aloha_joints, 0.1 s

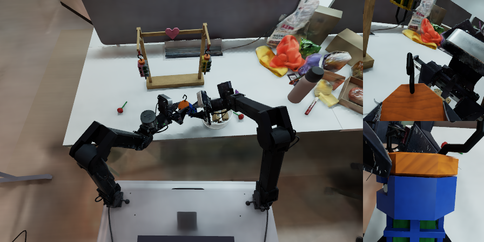R joints 16 115 76 -16 -65 -55, 378 -19 105, -6 94 -35, 100 7 0, 38. L joints -31 101 36 63 17 -21, 373 21 157, 66 -75 -5, -67 -62 40, 52. Camera -95 13 865, 48 2 -87, 1 -100 -1
[-0.546, 1.758, 0.631, 1.092, 0.303, -0.369, 0.59, 0.281, 2.015, 1.333, -0.277, -1.141, -0.952, 0.43]

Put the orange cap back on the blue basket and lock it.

[-0.501, 1.812, 0.646, 1.162, 0.443, -0.317, 0.12, 0.280, 2.017, 1.333, -0.275, -1.146, -0.958, 0.00]
